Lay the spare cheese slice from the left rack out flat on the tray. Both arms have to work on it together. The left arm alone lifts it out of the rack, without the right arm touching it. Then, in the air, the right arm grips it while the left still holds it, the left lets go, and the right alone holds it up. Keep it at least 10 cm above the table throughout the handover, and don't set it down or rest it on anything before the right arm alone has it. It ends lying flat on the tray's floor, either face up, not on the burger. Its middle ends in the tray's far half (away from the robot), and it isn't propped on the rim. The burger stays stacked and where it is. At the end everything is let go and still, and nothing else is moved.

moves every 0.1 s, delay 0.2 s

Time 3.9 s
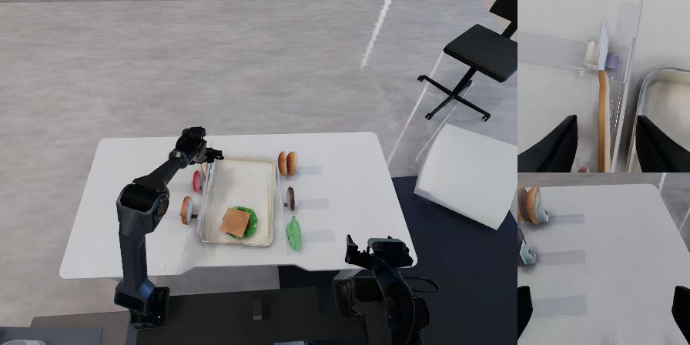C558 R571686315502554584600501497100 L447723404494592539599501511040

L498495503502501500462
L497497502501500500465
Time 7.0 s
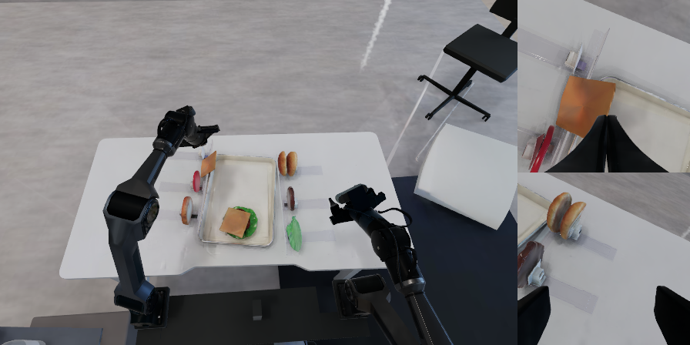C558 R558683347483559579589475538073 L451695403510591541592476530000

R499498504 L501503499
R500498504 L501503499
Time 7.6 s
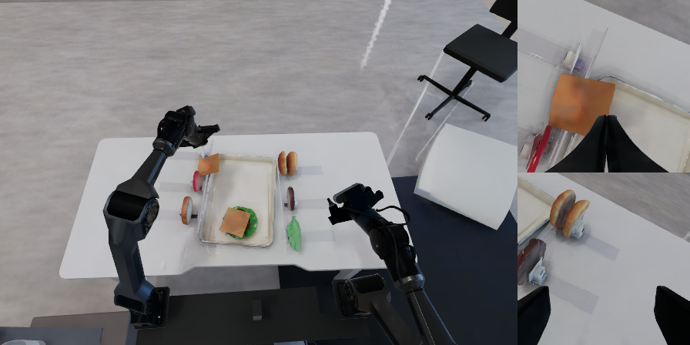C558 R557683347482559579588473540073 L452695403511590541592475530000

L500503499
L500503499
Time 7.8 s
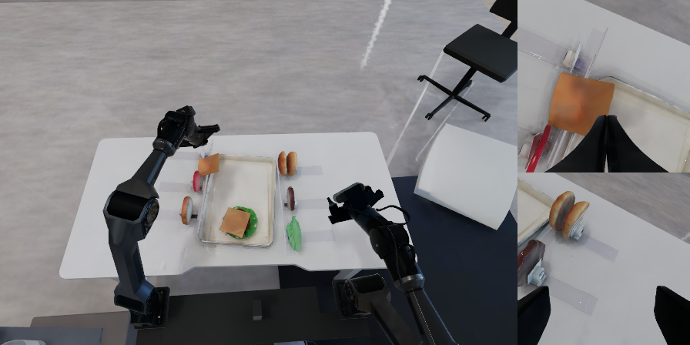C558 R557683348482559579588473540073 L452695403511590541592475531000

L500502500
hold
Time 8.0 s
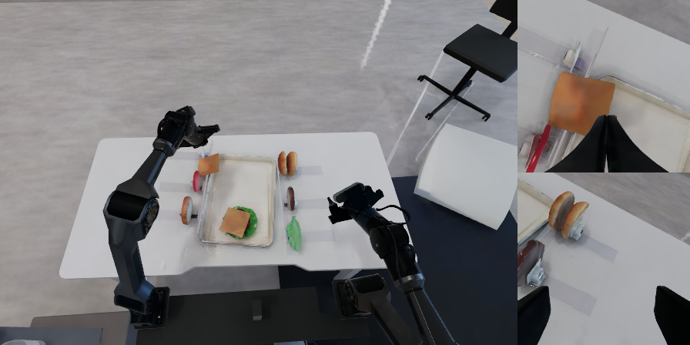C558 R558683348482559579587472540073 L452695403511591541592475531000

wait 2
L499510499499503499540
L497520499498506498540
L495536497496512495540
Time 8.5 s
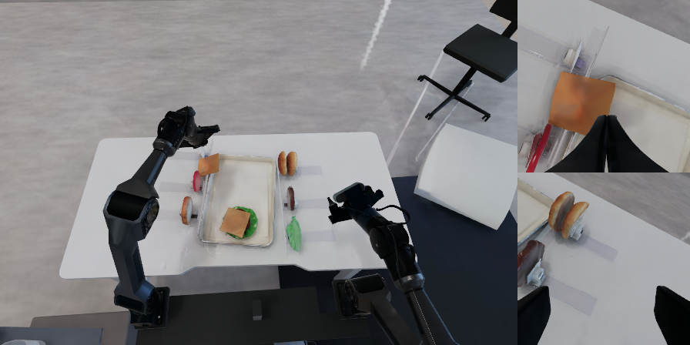C558 R558683348482559579588473540073 L452696403511591541592475531005

L492546497495516493540
L492552497494518492540
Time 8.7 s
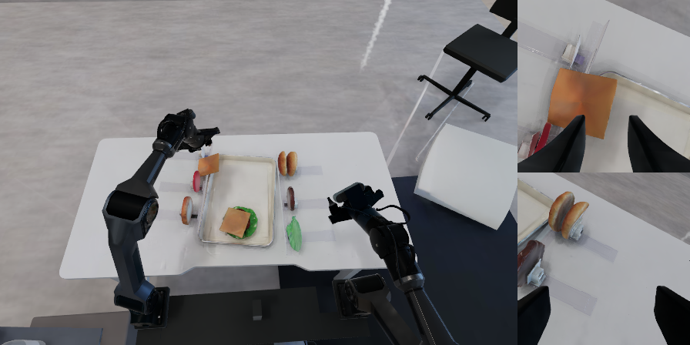C558 R558683348482559579588473540073 L452699402514591539592473529036

L494552497495518492540
L496542498496515493524
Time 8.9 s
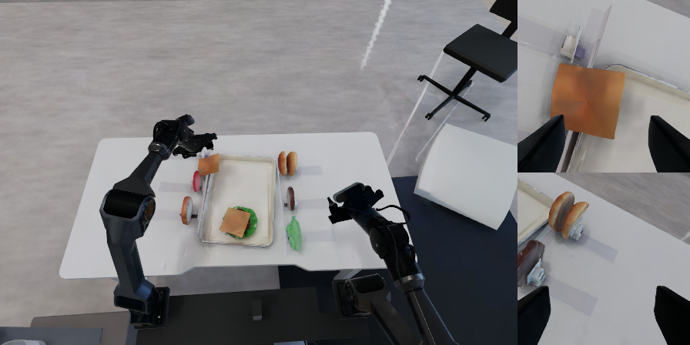C558 R558683348482559579588473540073 L450707401522591534593470522066

L498532498497512495510
L499517499499508497500
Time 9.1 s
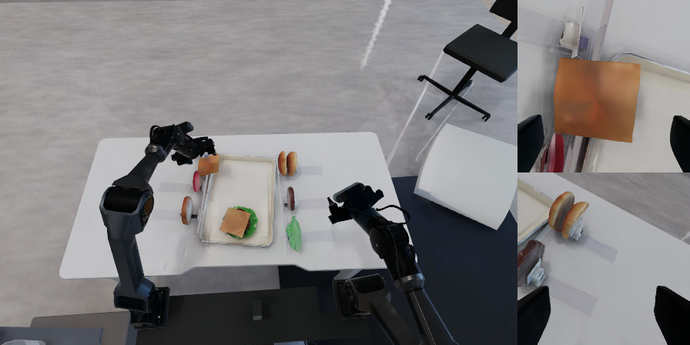C558 R558683348482559579588473540073 L448716401529591529593466515093

L501508499500505499500
L501503500
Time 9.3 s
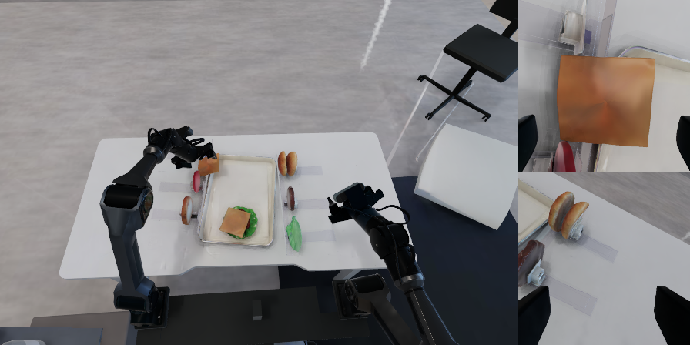C558 R558683348482559579588473540073 L448720400533591525592463511098

hold
hold
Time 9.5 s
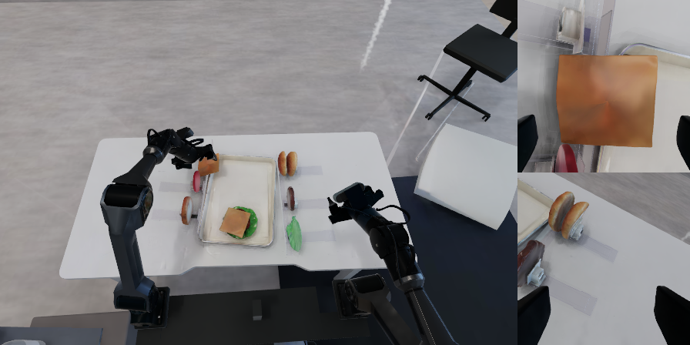C558 R558683348482559579588473540073 L448721400535591525592462509098

hold
hold
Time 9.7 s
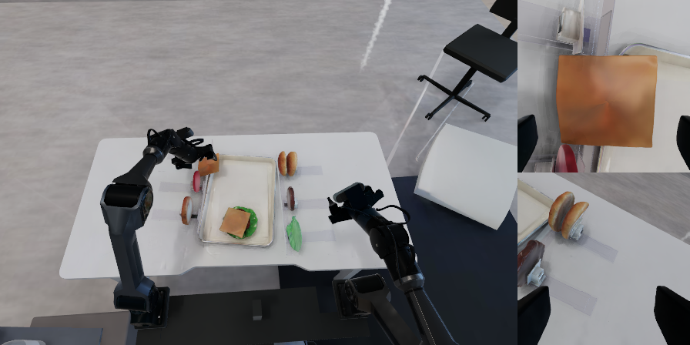C558 R558683348482559579588473540073 L448721400535591525592462509098

hold
hold
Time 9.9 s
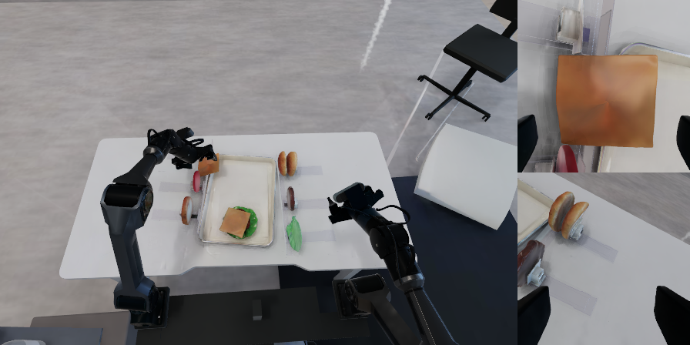C558 R558683348482559579588473540073 L448722400535591525592462508098

hold
hold
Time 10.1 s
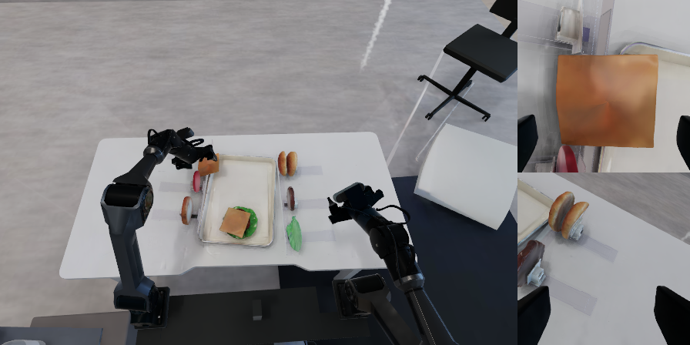C558 R558683348482559579588473540073 L448722400535591524592462508098

L503504503
L505510506501501500500
L508516508
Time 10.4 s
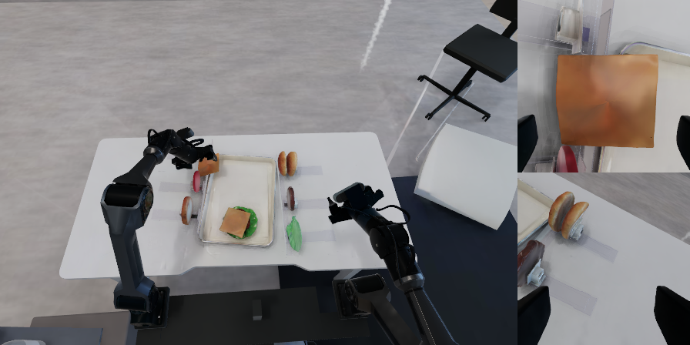C558 R558683348482559579588473540073 L448722400535591524592462508098

L511517510
L512515510
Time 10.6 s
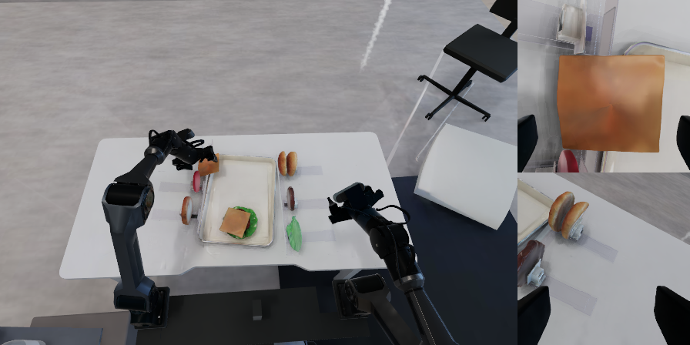C558 R558683348482559579588473540073 L448725401535591524592463508098

L511513509
L509509508
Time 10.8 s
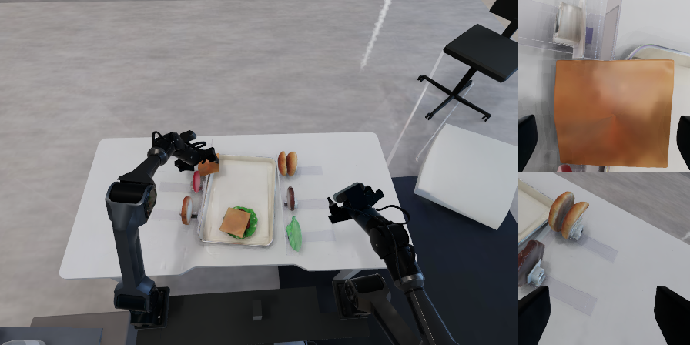C558 R558683348482559579588473540073 L449728402535591524592463508098

L508507507
L506502505
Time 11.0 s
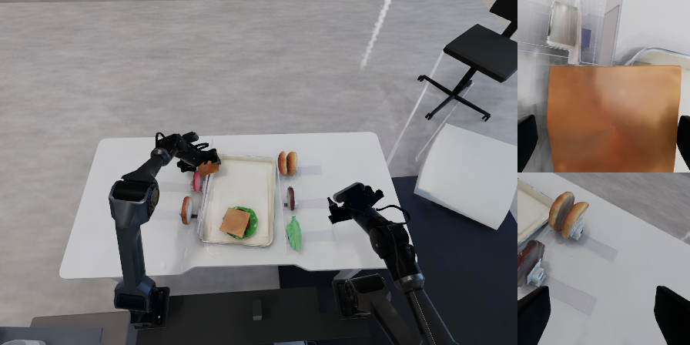C558 R558683348482559579588473540073 L450731403535591524592463508098

L504498503
L504495502501501500471
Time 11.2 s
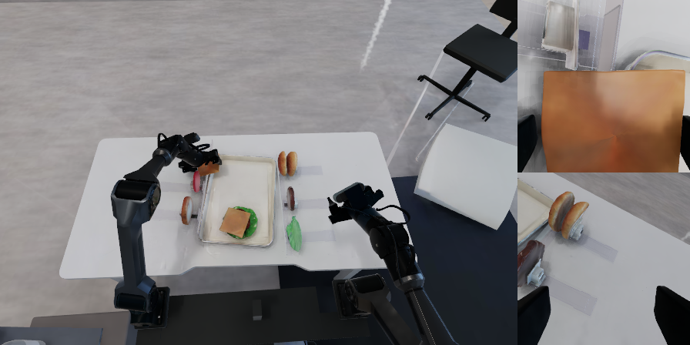C558 R558683348482559579588473540073 L451733403535591524592463508098

L504495502501501500471
L503495502501501500478
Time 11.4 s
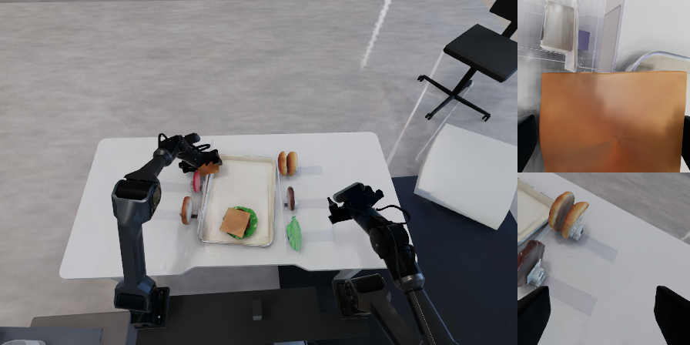C558 R558683348482559579588473540073 L451733403535591524592463508096

L503495502501501500478
L503495502501501500478
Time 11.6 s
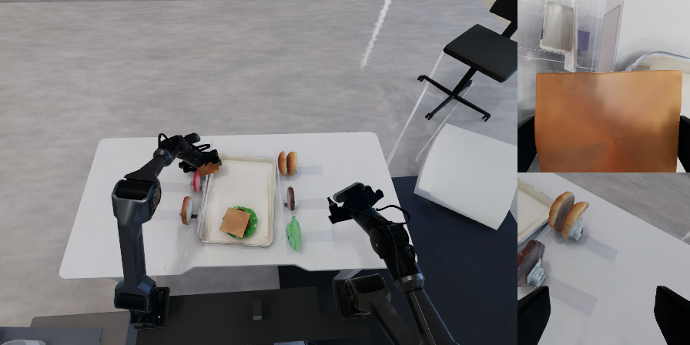C558 R558683348482559579588473540073 L451733403535591524592463508093

L503496502
L503496502
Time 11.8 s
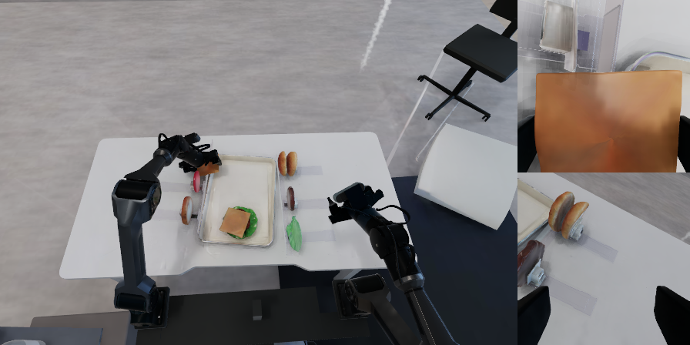C558 R558683348482559579588473540073 L451733403535591524592463508093

L502497501
hold
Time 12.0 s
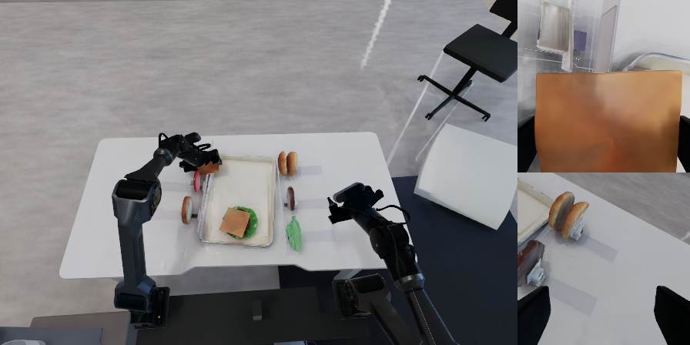C558 R558683348482559579588473540073 L452733404535591524592463507093

hold
hold
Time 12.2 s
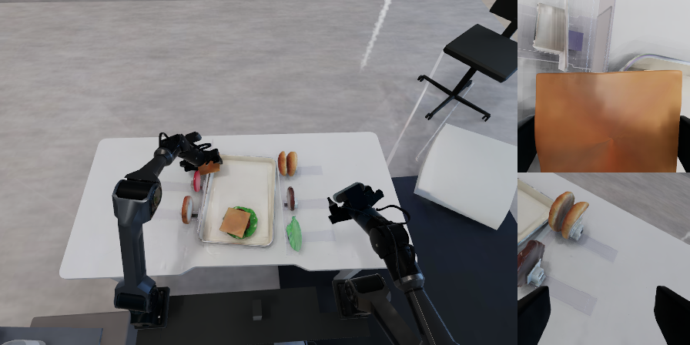C558 R558683348482559579588473540073 L452732404535591524592462507093

R499500505500497497500 L501497500
R498501510500495493500 L504494500
R493501518501489487495 L508488501
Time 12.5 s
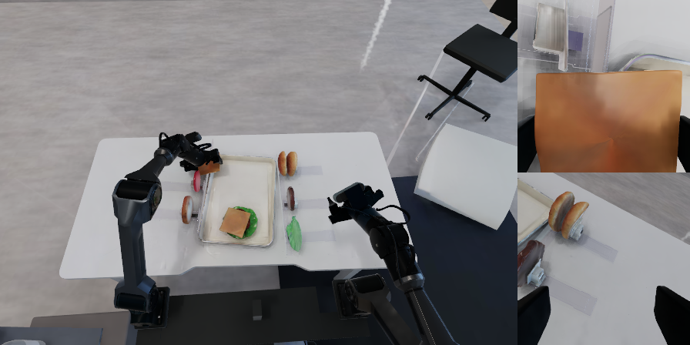C558 R557683348482559579587472540073 L452732404535591524593463506093

R489500522501485483495 L512482501
R481499525502480479495 L512471499
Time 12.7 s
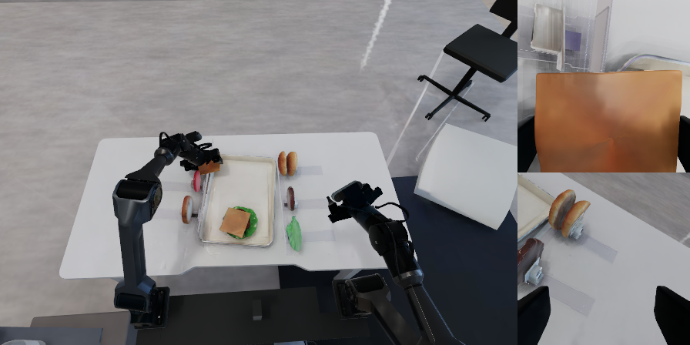C558 R557683350482560578585469543072 L453732404535591524593463506093

R475499526503476478500 L510462497
R468499524504474478500 L508457495498497497490
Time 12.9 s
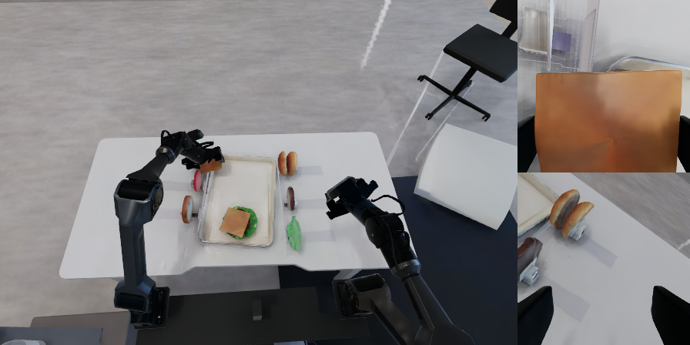C558 R555684353481562577578462550069 L455729405535591524593463506093

R464499522505473478500 L506458492496495495490
R459498518506473479495 L505468490493492492490
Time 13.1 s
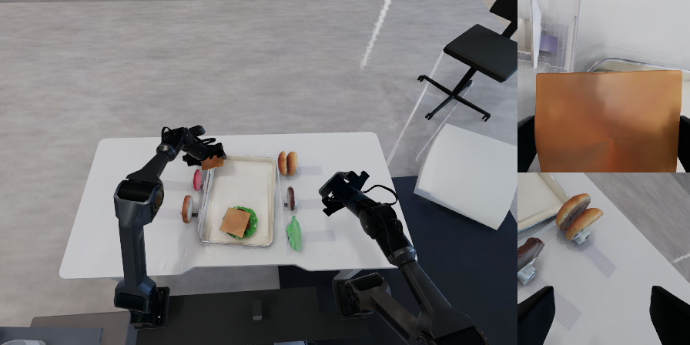C558 R550684357479563575565452559067 L457723405535590525592462506093

R458498516506473480495 L505478489491490490490
R456498514507473480495 L505484489490488488490
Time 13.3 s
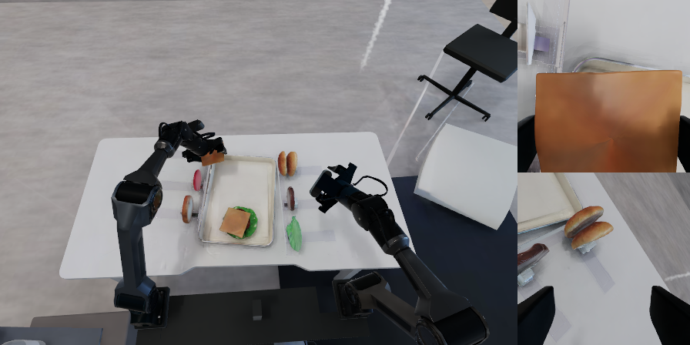C558 R544684361475564573549444566066 L458716404537590524591460509093

R454497512507472480500 L505486490489487488490
R452496510509473480495 L504485491490486488490
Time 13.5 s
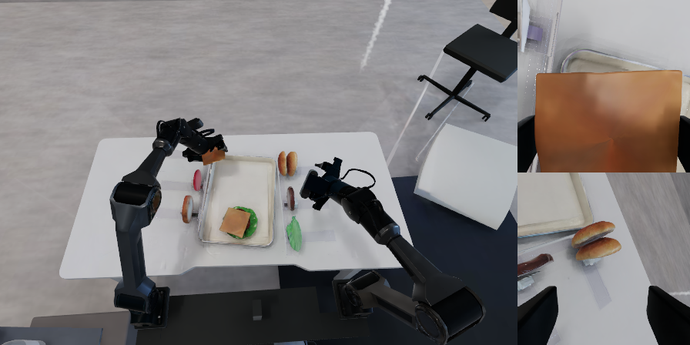C558 R536684363471565570532438571062 L459713403540589522589456515093

R452496508509473481500 L503485491489487487490
R452497507510474481500 L503485490490487487490
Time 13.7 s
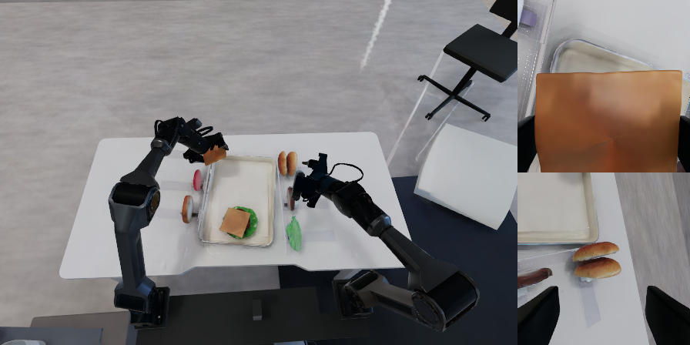C558 R528684365467566568514432572059 L460710402544587521584452524093

R452496507511473481500 L503487489489487487490
R452496507512474480495 L504488489489487487490
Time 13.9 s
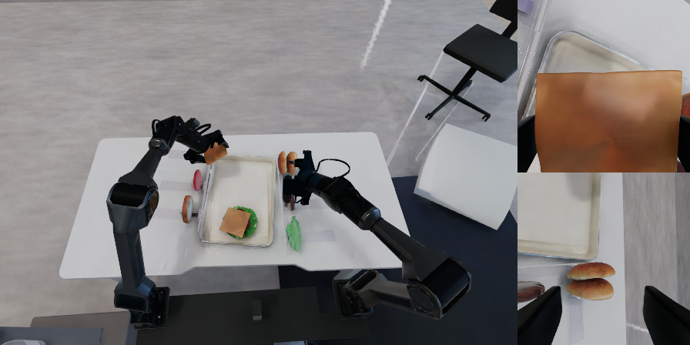C558 R520684366463566566496428570057 L461708401548585521579448532093

R452495507513474480495 L504488489488487487490
R453495508514475480495 L504488488488487487490
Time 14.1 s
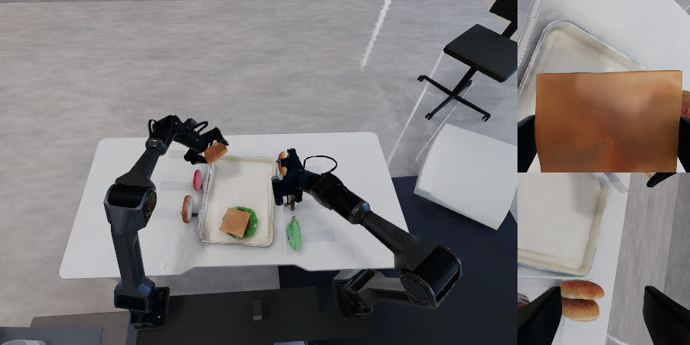C558 R512683367460566564478426563056 L462705400552583521573444539093

R456495509514476480500 L503488488488487487490
R459495513514477479500 L504488488488487487490
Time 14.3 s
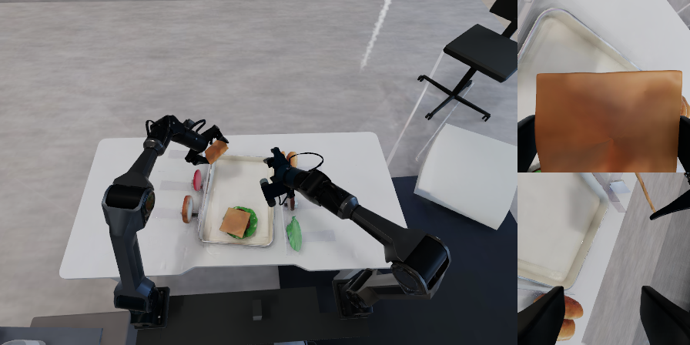C558 R503682368457565563462424552052 L463703399556580521566442547093

R461495515515478478500 L504489489489487487490
R464494520516479477495 L504488489489487487490
